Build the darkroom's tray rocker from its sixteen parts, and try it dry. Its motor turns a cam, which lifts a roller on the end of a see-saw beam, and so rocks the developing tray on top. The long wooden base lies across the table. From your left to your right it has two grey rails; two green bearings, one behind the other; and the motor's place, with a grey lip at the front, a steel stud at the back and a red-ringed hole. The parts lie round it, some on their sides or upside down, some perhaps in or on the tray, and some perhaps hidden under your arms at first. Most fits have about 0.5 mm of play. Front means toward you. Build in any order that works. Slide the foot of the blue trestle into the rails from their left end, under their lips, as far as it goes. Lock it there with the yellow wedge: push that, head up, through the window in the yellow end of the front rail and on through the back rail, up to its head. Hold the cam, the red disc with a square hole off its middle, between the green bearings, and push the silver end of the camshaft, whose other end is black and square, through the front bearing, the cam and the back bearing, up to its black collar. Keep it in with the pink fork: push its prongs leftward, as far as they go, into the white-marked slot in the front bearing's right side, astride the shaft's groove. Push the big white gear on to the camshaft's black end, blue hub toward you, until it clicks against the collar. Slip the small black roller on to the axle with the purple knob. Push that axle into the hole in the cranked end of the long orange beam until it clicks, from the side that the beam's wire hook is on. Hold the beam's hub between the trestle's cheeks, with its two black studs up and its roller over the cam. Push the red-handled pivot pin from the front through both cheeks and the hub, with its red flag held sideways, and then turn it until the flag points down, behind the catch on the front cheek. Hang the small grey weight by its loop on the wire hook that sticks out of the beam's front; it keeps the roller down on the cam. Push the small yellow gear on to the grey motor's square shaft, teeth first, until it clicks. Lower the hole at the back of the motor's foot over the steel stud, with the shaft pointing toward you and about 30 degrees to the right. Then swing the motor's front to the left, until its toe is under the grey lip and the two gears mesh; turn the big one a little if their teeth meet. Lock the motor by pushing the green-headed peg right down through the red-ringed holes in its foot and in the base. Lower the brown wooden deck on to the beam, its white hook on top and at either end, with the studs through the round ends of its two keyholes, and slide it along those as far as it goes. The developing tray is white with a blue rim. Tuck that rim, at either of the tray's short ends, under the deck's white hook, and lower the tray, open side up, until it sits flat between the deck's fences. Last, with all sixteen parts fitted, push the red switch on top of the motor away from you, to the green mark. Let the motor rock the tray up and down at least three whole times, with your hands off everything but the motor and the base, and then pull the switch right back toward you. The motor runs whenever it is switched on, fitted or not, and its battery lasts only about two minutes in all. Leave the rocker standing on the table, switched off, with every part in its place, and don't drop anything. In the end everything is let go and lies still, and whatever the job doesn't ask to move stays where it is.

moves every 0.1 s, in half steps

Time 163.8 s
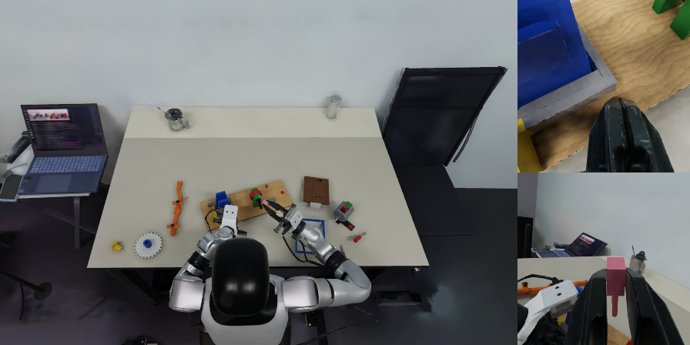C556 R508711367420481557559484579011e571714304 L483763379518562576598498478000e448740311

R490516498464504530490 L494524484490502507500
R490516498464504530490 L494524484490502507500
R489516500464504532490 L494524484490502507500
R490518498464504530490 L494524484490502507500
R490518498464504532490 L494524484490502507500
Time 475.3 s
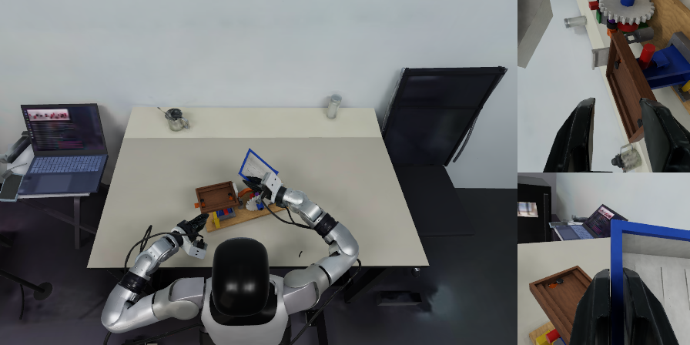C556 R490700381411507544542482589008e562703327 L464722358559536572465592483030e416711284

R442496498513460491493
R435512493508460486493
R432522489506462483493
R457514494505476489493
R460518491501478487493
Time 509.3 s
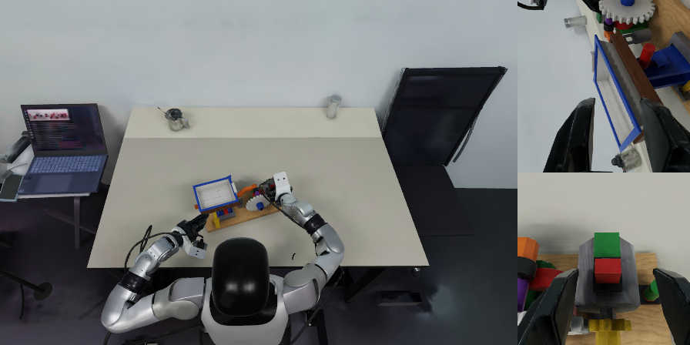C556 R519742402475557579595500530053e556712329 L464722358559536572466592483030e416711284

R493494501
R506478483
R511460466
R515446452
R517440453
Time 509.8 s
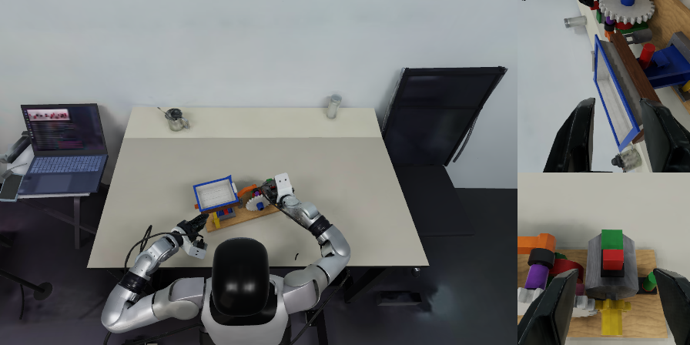C556 R519737397474557578595500532054e560710327 L464722358559536572466592483030e416711284

R518438451
R516440450
R514460469
R507480485
R505494498
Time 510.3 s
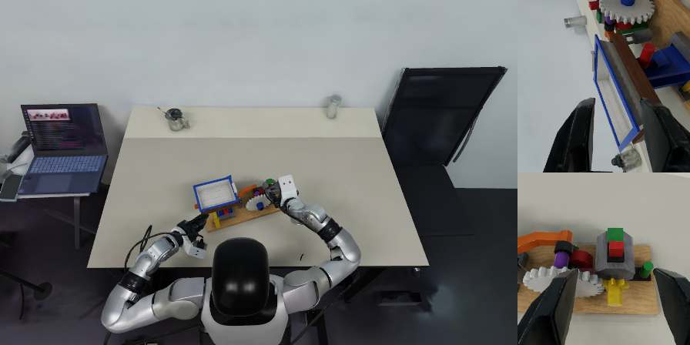C556 R521728389472556578594501533054e565706323 L464722358559536572466592483030e416711284

R510496502
R512498503
R512498503
R510498502
R507498503
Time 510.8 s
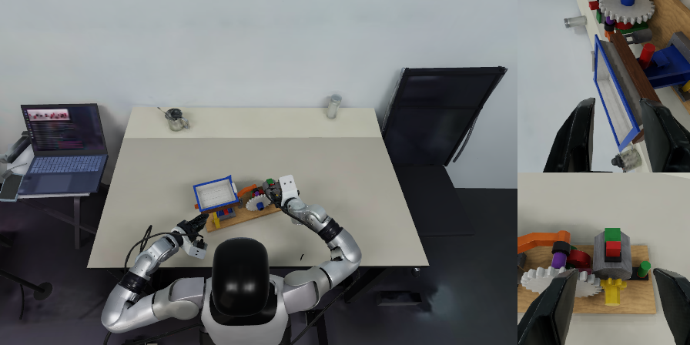C556 R522727389473556578595500532054e565706323 L464722358559536572466592483030e416711284

R504500502
hold
hold
hold
hold
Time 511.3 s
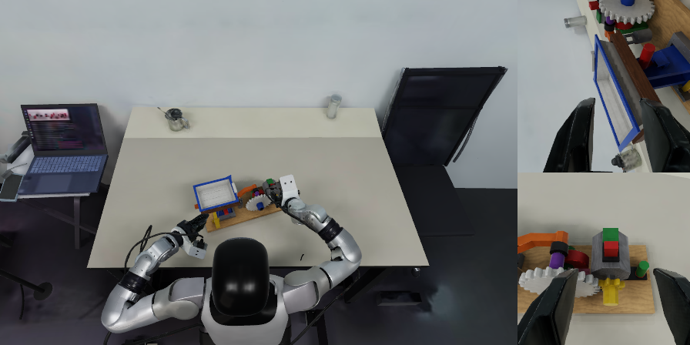C556 R522727389474556579595500531054e565706323 L464722358559536572466592483030e416711284

hold
hold
hold
hold
hold
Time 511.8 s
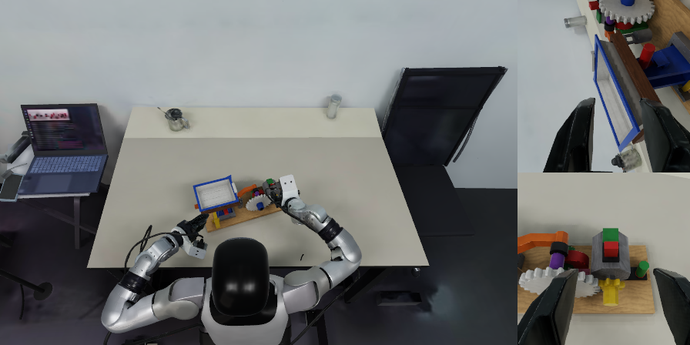C556 R522727389474556579595500531054e565706323 L464722358559536572466592483030e416711284

hold
hold
hold
hold
hold
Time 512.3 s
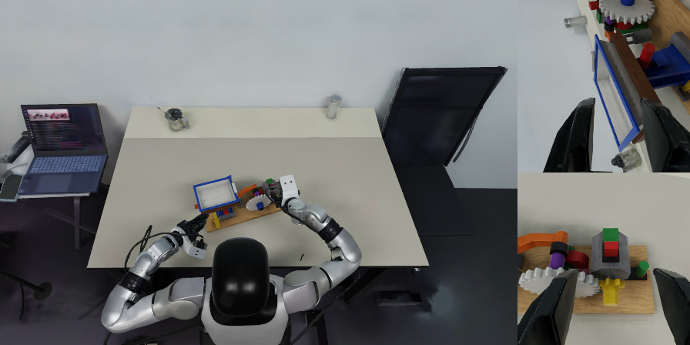C556 R522727389474556579595500531054e565706323 L464722358559536572466592483030e416711284

done
